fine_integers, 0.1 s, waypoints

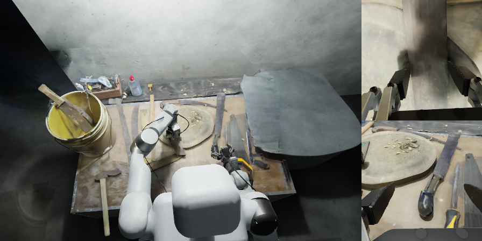R 432 -217 157, 83 10 -55, 14 -99 3, 100. L 559 61 42, -12 -3 -99, -29 96 0, 56. Camera -45 55 1454, 46 -3 -88, -9 -100 -1
43249,-21732,15725,-27197,-2064,-14733,10040,55908,6119,4215,4476,-29862,208,5572

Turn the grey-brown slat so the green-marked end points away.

43249,-21732,15725,-27197,-2064,-14733,10040,56114,6140,4326,4478,-29900,199,3819
